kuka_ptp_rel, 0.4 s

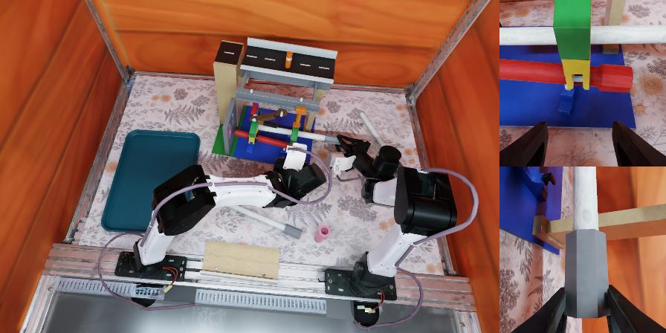R joints -5 105 32 58 -40 -90, 430 -245 103, 81 56 -20, 26 -3 97, 28. L joints -64 117 80 -12 -47 -39, 335 -86 111, 85 -8 -52, -10 -99 -2, 49. Camera -135 19 940, 47 2 -88, 8 -100 2

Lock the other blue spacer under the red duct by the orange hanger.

R: PTP_REL {A1 -3.25, A2 -0.10, A3 0.21, A4 -0.91, A5 -2.85, A6 -1.35}
R: GRIP(0.0)
L: GRIP(49.6)
